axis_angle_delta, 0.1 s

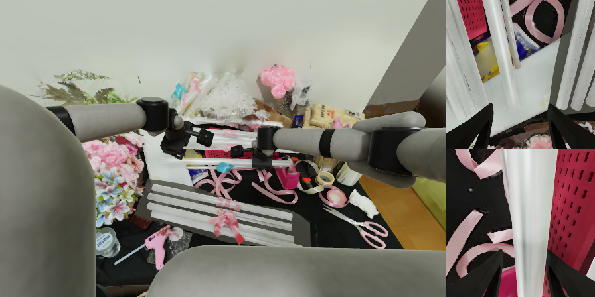R 568 -63 73, 22 -4 -97, 97 -3 23, 42. L 518 212 198, 21 0 -98, -97 15 -20, 53. Base. Camera 63 59 671, 70 3 -71, 3 -100 -1

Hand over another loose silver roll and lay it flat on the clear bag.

right position: 0.0 0.3 0.1; rotation: 0.52 -0.23 0.82 0.3; gripper: 4.2
left position: 0.0 0.0 0.0; gripper: 5.5
